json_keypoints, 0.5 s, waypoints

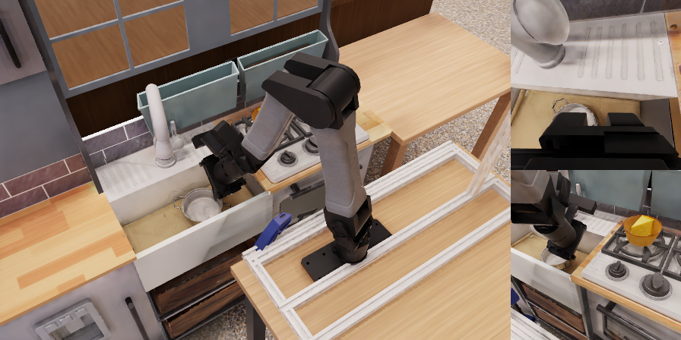R 315 140 -79, 55 19 -81, 10 -98 -16, 5. Camera -318 420 812, 56 -34 -75, -52 -85 0
{"arm": {"points": [249.0, 116.7, 18.4, 313.9, 152.0, -77.0, 316.5, 127.4, -81.1]}}

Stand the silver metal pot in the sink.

{"arm": {"points": [241.5, 112.9, 59.7, 305.9, 154.7, -34.6, 309.6, 115.6, -41.0]}}
